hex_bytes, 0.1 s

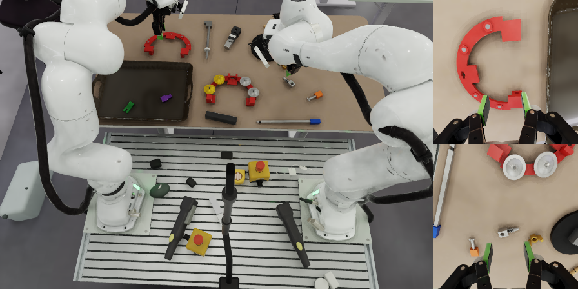R 248 943 733, 8 100 5, -46 -1 89, 53. L -240 978 944, -3 99 -12, -8 -12 -99, 53. Camera 1073, -1 91 41, 100 1 0

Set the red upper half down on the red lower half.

70073F7D38057F180A66B8346E88677DA80980C653
